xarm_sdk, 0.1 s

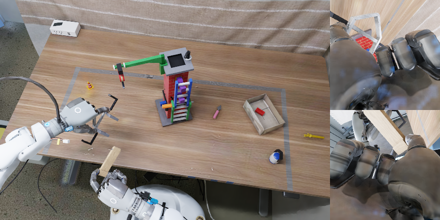R 264 178 186, 84 42 -35, 2 -67 -74, 27, tips -49 -144 233, -47 -181 234, -20 -143 134, 1 -143 131, 21 -149 124. L 452 236 199, 37 -4 -93, 86 -38 35, 69, tips -73 127 220, -76 212 220, -32 149 122, -11 151 120, 9 156 112. Camera 32 -62 1116, 47 6 -88, 12 -99 0
right.set_servo_cartesian([264.3, 177.9, 185.7, -115.3, -34.7, -48.2])
right.set_gripper_position(243)
right.move_thumb(-48.8, -144.0, 233.4)
right.move_index(-47.2, -180.8, 233.9)
right.move_middle(-20.0, -142.6, 134.4)
right.move_ring(1.0, -143.4, 131.3)
right.move_little(20.7, -148.9, 123.7)
left.set_servo_cartesian([451.6, 236.4, 199.1, 159.3, -6.1, 68.4])
left.set_gripper_position(613)
left.move_thumb(-73.4, 127.4, 220.3)
left.move_index(-75.6, 212.1, 219.6)
left.move_middle(-31.6, 148.8, 122.2)
left.move_ring(-10.8, 150.9, 119.9)
left.move_little(9.0, 156.3, 112.5)

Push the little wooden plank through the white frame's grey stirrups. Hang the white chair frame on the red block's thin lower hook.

right.set_servo_cartesian([267.4, 177.8, 185.8, -114.9, -34.9, -48.3])
right.set_gripper_position(0)
right.move_index(-47.1, -180.7, 233.9)
right.move_middle(-20.0, -142.5, 134.6)
left.set_servo_cartesian([440.7, 208.4, 208.9, 157.9, -3.0, 66.5])
left.set_gripper_position(226)
left.move_thumb(-73.5, 127.3, 220.3)
left.move_index(-75.5, 212.0, 219.6)
